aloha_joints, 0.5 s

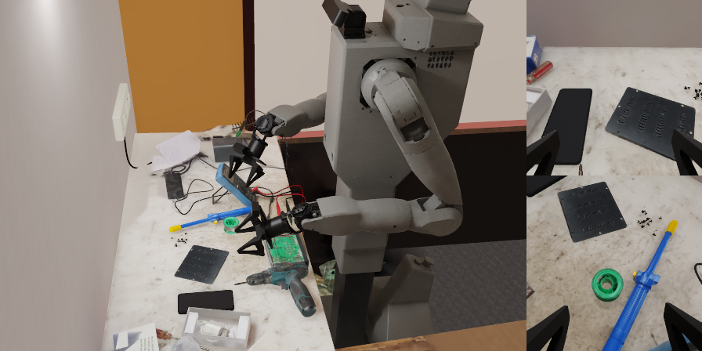R joints 5 -37 28 127 -24 -54 6, 429 -63 174, 52 51 -68, 71 -70 2, 75. L joints -30 3 2 -125 4 27 0, 450 240 159, 93 -1 -37, -1 -100 0, 89. Camera 525 1582 1316, -9 -82 -56, -99 11 0
[-0.531, 0.047, 0.042, -2.189, 0.064, 0.469, 0.007, 0.99, 0.088, -0.654, 0.490, 2.223, -0.422, -0.944, 0.103, 0.83]

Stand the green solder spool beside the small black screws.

[-0.528, 0.048, 0.044, -2.191, 0.065, 0.475, 0.009, 0.99, -0.475, -0.807, 1.054, 1.990, -0.417, -0.949, 0.401, 0.83]
